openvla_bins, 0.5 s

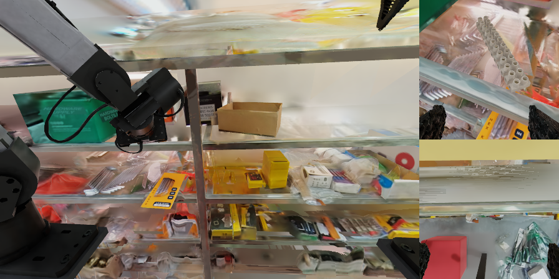R 393 -235 327, 7 63 78, 100 0 -8, 94. L -185 -11 470, -30 17 94, 94 -13 33, 67. Camera 190, -4 -93 -36

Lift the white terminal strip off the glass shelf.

128 128 128 128 128 128 255 138 136 137 121 125 137 178
